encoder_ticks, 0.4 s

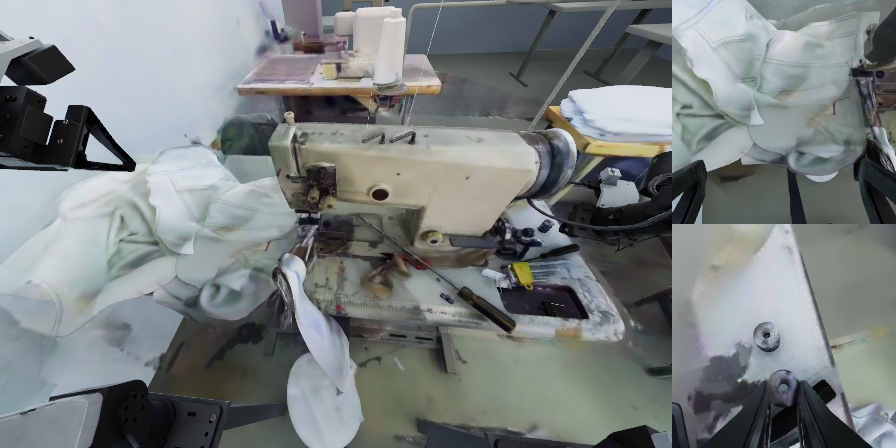R joints -25 105 64 -17 -5 -8, 407 -483 60, 52 -14 -84, -27 -96 0, 21. L joints 13 76 99 -84 7 12, 271 354 322, 49 -1 -87, 0 -100 1, 98. Camera 61 5 476, 62 9 -78, 9 -100 -5
1763,3245,2777,1857,1992,1956,21,2199,2914,3176,1089,2126,2181,98

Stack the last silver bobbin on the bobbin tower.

1780,3285,2826,1854,1994,1963,17,2199,2914,3176,1089,2126,2181,98
